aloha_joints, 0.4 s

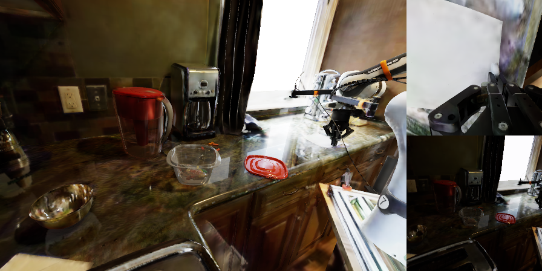R joints 26 -47 -109 -121 -47 116 -104, 505 25 17, -19 -2 -98, -65 -74 14, 8. Camera -506 374 366, 87 31 -37, 35 -94 4
[0.461, -0.814, -1.908, -2.120, -0.818, 2.027, -1.822, 0.09]

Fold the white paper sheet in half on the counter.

[0.454, -0.816, -1.901, -2.121, -0.810, 2.024, -1.832, 0.01]
